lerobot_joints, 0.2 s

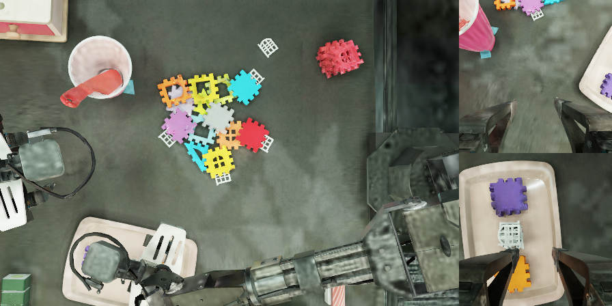R joints 18 31 -7 -12 54 44, -132 42 58, 9 26 -96, 95 -32 0, 39. L joints -2 -24 56 12 37 -28, 20 204 105, 11 -37 -92, -95 -30 1, 51. Camera 13 3 840, 4 -13 -99, 0 -99 13
{"right_j1.pos": 17.9, "right_j2.pos": 31.4, "right_j3.pos": -7.2, "right_j4.pos": -11.9, "right_j5.pos": 53.5, "right_j6.pos": 43.5, "right_grip.pos": 76, "left_j1.pos": -1.7, "left_j2.pos": -24.2, "left_j3.pos": 56.0, "left_j4.pos": 12.0, "left_j5.pos": 36.5, "left_j6.pos": -28.0, "left_grip.pos": 100}

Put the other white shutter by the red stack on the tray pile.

{"right_j1.pos": 14.1, "right_j2.pos": 25.4, "right_j3.pos": 1.7, "right_j4.pos": -12.8, "right_j5.pos": 49.8, "right_j6.pos": 44.9, "right_grip.pos": 74, "left_j1.pos": -1.7, "left_j2.pos": -24.2, "left_j3.pos": 56.0, "left_j4.pos": 12.0, "left_j5.pos": 36.5, "left_j6.pos": -28.0, "left_grip.pos": 100}
